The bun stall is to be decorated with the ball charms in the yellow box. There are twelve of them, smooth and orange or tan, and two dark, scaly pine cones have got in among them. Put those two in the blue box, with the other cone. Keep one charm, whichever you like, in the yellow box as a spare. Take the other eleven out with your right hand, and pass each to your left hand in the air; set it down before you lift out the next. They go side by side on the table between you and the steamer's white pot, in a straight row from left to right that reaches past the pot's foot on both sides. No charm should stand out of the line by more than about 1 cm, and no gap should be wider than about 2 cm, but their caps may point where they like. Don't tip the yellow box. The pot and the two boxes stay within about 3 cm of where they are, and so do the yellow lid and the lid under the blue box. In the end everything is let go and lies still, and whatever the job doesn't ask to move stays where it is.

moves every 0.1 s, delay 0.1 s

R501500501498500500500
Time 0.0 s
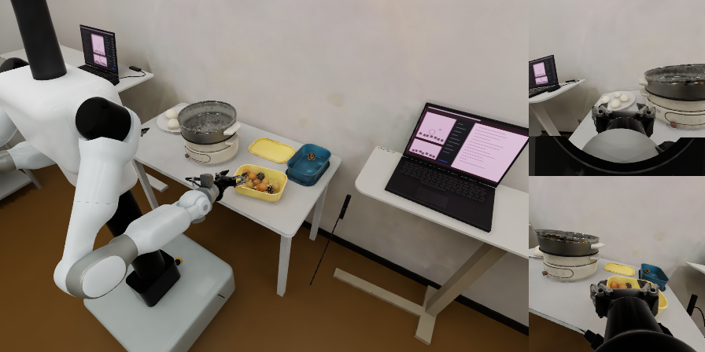C543 R472695462537529588593482467090e400646318 L348684535536526590590518459089e266643401

R503499501496499501500
R506495503492498501500
R509493504488498501500
R511488507486497501500
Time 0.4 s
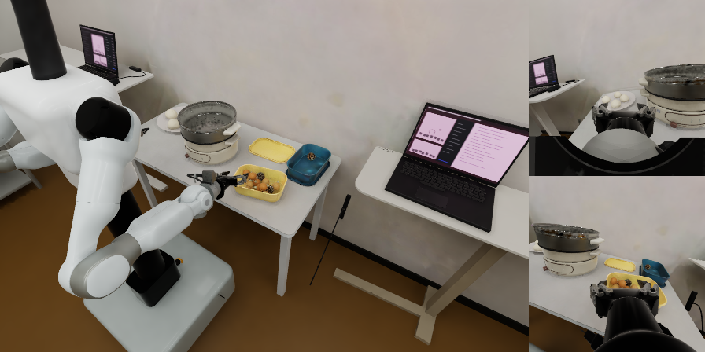C543 R474697461535541584594481470090e406647319 L348684535536526590590518459089e266643401

R512487509485497501500
R514484510485496500500
R514484511485496500500
R516484511484496500500
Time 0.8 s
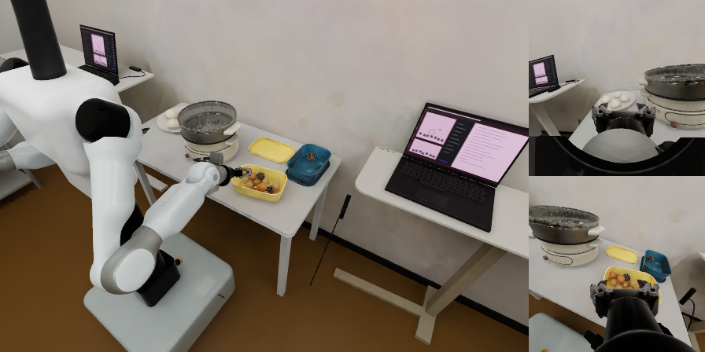C543 R478695463530562572595480478090e427644322 L348684535536526590590518459089e266643401

R514486510483495500500e667393520
R514495502477494499500e660371544
R520496498473494499500e631373563
R529497492473498499500e593388564
